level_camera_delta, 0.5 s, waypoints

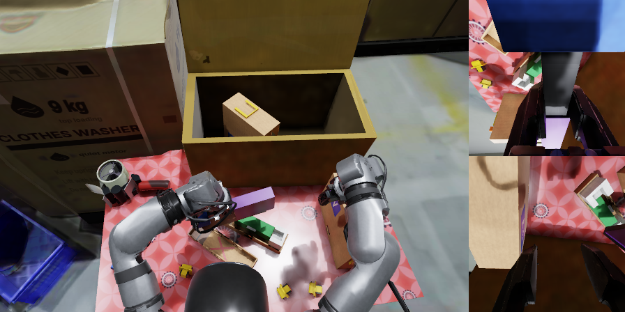R 243 677 312, -12 99 12, -96 -8 -28, 48. L -22 710 303, 27 96 13, -27 -5 96, 22. Camera 899, 0 83 55, 100 0 0

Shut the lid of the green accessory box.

R500500500500500500501 L553493507503553512478
